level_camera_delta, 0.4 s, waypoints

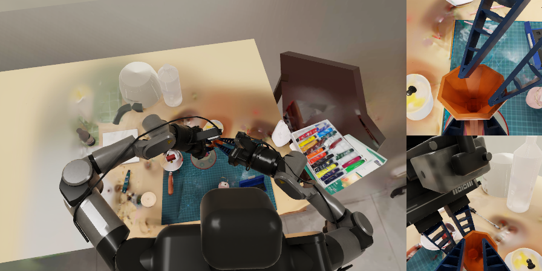R 54 970 386, -80 34 50, 53 1 85, 17. L 22 1028 393, 63 76 15, 19 3 -98, 16. Camera 1217, -1 92 39, 100 1 0

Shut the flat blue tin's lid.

R528500489508474479483 L500500500500500500484
